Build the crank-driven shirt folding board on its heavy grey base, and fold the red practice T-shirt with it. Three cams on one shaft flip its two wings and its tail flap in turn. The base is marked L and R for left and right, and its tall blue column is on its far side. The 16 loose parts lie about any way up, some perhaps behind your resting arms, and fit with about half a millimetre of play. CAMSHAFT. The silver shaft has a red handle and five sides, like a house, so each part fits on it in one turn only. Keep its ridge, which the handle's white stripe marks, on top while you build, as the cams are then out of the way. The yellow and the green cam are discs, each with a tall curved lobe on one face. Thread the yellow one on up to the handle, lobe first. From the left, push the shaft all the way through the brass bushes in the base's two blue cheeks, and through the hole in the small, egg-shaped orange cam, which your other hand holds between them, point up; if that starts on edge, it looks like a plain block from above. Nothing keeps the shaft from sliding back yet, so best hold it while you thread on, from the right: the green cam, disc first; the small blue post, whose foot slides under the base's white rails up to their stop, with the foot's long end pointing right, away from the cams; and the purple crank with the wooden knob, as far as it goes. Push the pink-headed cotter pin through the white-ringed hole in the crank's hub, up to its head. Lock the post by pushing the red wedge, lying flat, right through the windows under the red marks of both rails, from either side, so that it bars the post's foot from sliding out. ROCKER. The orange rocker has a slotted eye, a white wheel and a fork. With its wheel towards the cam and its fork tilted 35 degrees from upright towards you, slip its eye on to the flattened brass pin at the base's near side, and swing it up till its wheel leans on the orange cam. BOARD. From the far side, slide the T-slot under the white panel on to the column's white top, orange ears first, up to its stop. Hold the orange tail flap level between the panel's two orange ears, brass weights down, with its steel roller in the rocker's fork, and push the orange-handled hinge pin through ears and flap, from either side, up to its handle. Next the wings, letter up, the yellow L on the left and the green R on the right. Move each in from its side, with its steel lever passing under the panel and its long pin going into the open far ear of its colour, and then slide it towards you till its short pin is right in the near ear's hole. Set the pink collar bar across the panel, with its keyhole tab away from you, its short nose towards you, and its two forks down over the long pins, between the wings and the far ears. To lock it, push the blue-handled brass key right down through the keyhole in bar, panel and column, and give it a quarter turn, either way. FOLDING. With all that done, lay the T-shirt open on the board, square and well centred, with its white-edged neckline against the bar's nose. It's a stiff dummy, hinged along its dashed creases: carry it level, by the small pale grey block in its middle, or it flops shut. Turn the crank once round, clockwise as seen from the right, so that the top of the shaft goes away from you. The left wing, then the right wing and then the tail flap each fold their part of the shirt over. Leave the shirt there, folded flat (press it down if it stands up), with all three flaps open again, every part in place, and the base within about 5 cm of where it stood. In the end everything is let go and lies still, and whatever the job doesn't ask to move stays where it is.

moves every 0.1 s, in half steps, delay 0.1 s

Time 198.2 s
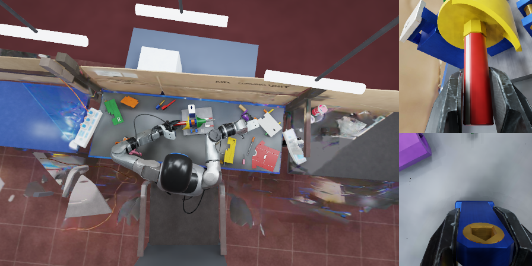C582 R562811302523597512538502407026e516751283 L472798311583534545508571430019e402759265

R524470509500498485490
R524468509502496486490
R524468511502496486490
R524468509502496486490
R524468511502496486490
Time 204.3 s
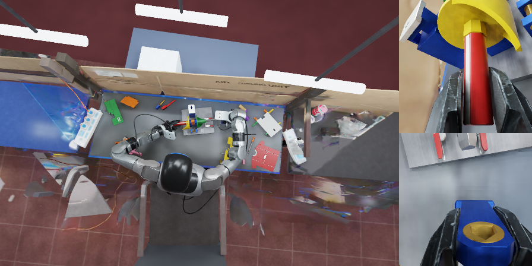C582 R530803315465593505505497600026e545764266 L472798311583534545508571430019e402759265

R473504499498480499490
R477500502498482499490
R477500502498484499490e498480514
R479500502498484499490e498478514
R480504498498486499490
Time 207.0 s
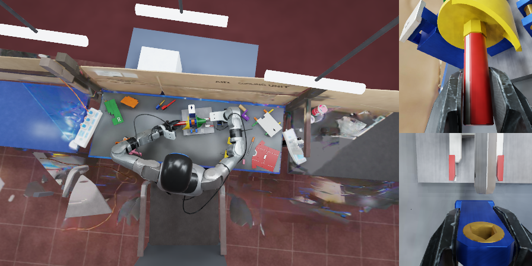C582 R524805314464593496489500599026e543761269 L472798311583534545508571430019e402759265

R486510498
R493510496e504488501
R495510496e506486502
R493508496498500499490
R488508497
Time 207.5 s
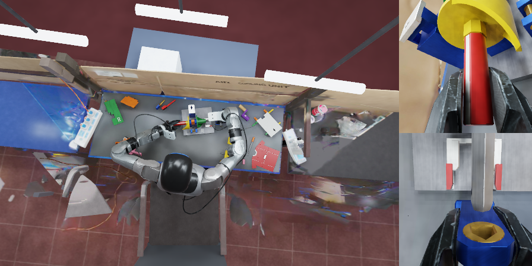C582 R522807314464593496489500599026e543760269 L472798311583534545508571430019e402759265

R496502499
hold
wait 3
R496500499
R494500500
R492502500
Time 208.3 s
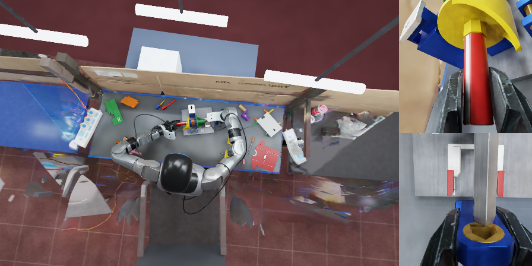C582 R520807314464593496489500599026e543760270 L472798311583534545508571430019e402759265

R494502498
R492502498
R492502498e503486503
R490502497501498498490e503482503
R490500497
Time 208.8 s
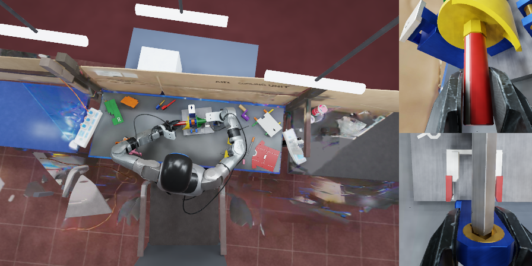C582 R519807314465594496489500599026e543759270 L472798311583534545508571430019e402759265

R488500497499498496490
R490500499
R490500499502500494490
R489500501502498494490
R487500501502498492490
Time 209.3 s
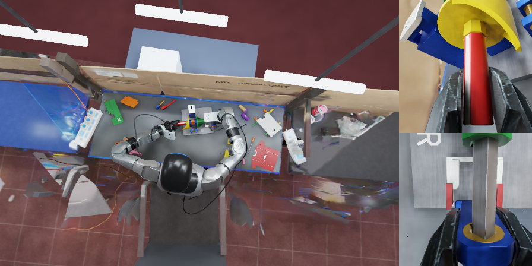C582 R518808314468595497490500599026e543757270 L472798311583534545508571430019e402759265

R484500499502496494490e496486507
R480500498502496494490e495484509
R478502496499496496490
R478500498
R478500498
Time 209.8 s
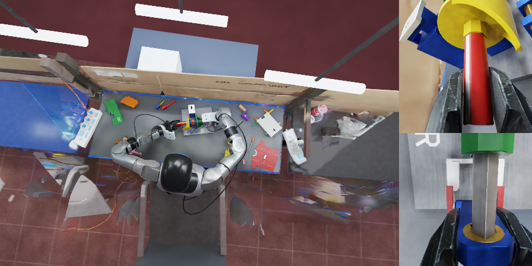C582 R517808314474597497490501600026e543755271 L472798311583534545508571430019e402759265

R476500497501496504490
R485500500
R487500501
R487500501
R487500501
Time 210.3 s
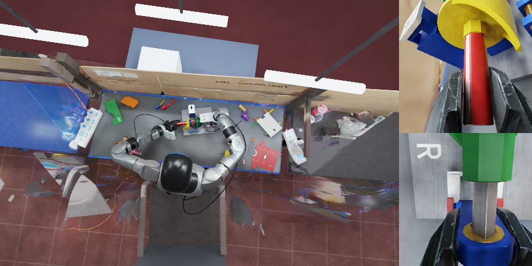C582 R514808313473596497489501599026e542755272 L472798311583534545508571430019e402759265

R487500501
R485500500e496490505
R482500499e496490507
R482500497
R482500499
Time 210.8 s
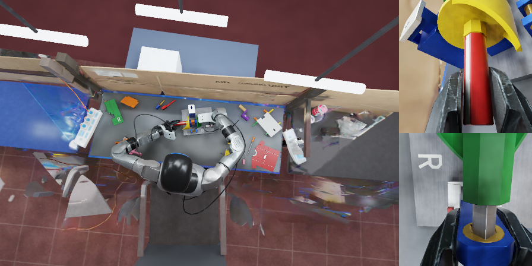C582 R512808313473596497489500599026e542754273 L472798311583534545508571430019e402759265

R482500499
R477500500
R479498500
R484500499
R489500501
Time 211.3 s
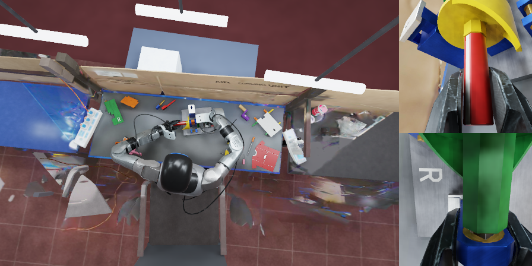C582 R509808313473596497489500599026e541754273 L472798311583534545508571430019e402759265

R491498502
R487498501501496502490
R484498499501496504490
R479498500501494504490
R475496501502494507490
R477496502502494507490
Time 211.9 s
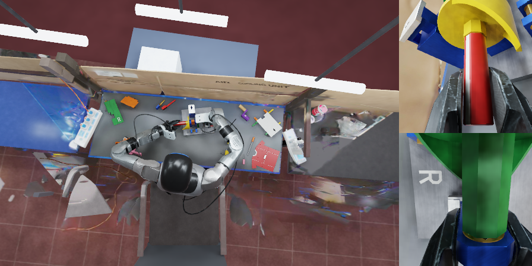C582 R508808313473596497490501599026e541754273 L472798311583534545508571430019e402759265

R475496501502492507490
R477496502502494507490
R481498501501494504490
R487498501501496504490
R492498500501498502490
R496500501
R498500501502498501490
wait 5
R502500501500500500490
R506502500
R504502501501502498517
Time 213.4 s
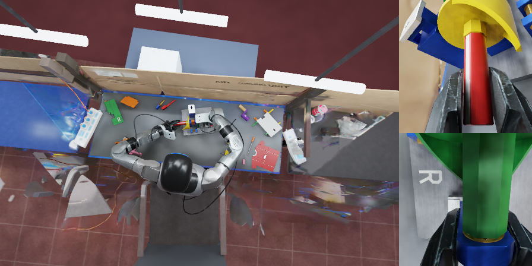C582 R508808313473596497489500599026e541754273 L472798311583534545508571430019e402759265

R504502501501502498517
R508486500498502499514
R513472499
R518452501
R516442501
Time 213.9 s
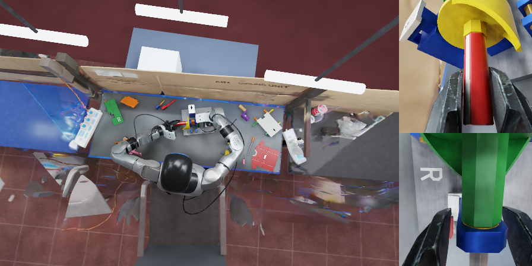C582 R509804313473596497488500599041e542752273 L472798311583534545508571430019e402759265

R540444499504498493527
R560452494506492485527
R573460494510488480515
R573466494511484476500
R579470492512484474500e525460472
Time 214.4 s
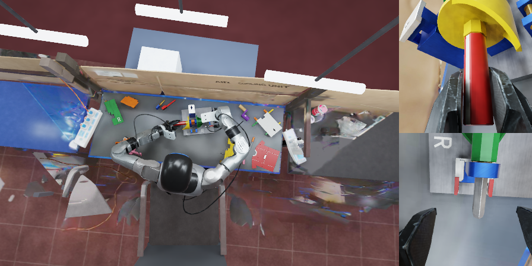C582 R520793313482598501481496598068e547744269 L472798311583534545508571430019e402759265

R574474494509486476500e520462473
R575480492509486476500
R578488489509484476500
R573488494509488477500
R570494495509484476500
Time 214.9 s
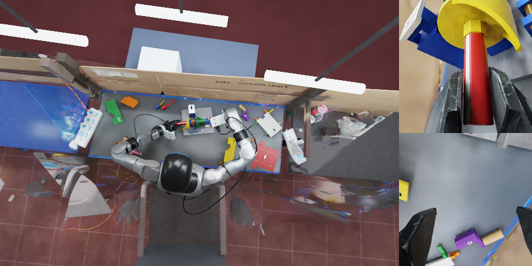C582 R536788311499600508468492594068e552738263 L472798311583534545508571430019e402759265

R580496496512484472500
R571496498511492476500
R568506497509490476500
R570512497512486472500
R580520498514482467500
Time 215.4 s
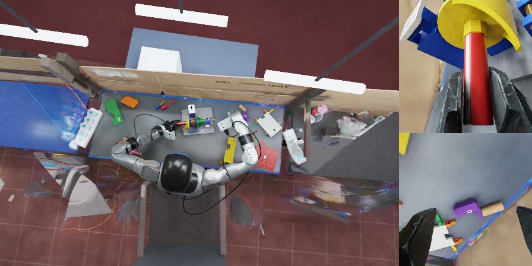C582 R549787311514597518454490588068e554737258 L472798311583534545508571430019e402759265

R577524499514480465500
R563532506514480465500
R557536506515480463500
R542542512516482465500
R533538514516484467500
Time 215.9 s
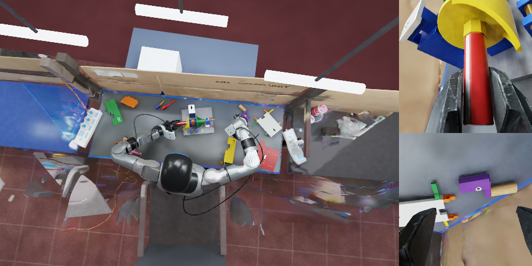C582 R559794312531589533436494577068e556739255 L472798311583534545508571430019e402759265

R526530512514490475500
R518522511510494478500
R514520508507496483500
R510518507506496485500
R513516504506498487500
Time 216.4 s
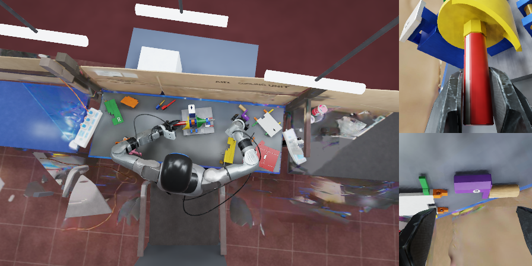C582 R560800315539582543429497570068e556742256 L472798311583534545508571430019e402759265

R512514503506500487500
R512514503505500489500
R512514503505500489500
R512512501503500488500
R512508501502502492500
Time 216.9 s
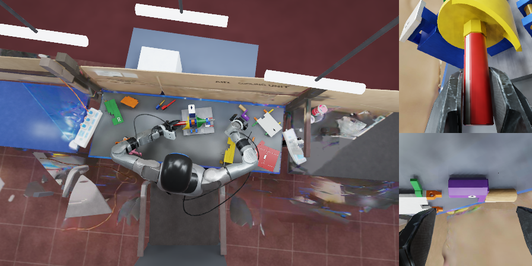C582 R559803317542578547426499568068e556744257 L472798311583534545508571430019e402759265

R515504498502502494500
R516502496
R518502495501504496500
R518500495501506496500
R518500495501506496500
